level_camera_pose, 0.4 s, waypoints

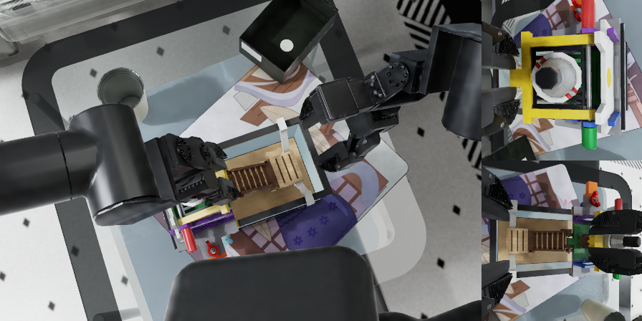R 117 934 233, -47 87 -17, -34 0 94, 50. L -26 957 183, 35 93 12, -33 0 94, 22. Camera 1174, 0 98 21, 100 0 0
R529733308453587483466500594050 L494739296535593512467500594022

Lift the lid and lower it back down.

R529733309453587484466499594050 L495744296516599505468500595000
